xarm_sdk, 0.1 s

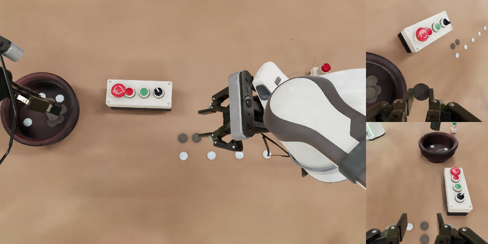R 393 -172 201, -2 71 -71, 100 3 0, 50. L 426 176 189, -16 -57 -81, -44 -69 57, 27. Camera 267 -113 892, 18 -2 -98, 2 -100 2
right.set_servo_cartesian([393.4, -172.1, 201.4, 179.8, -45.1, 91.6])
right.set_gripper_position(480)
left.set_servo_cartesian([426.3, 176.3, 189.4, 144.8, -8.0, -26.6])
left.set_gripper_position(264)

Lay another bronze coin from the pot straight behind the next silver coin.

right.set_servo_cartesian([400.4, -173.9, 218.7, 179.6, -52.4, 91.3])
left.set_servo_cartesian([419.2, 145.0, 220.5, 135.6, -10.3, -22.8])
left.set_gripper_position(0)
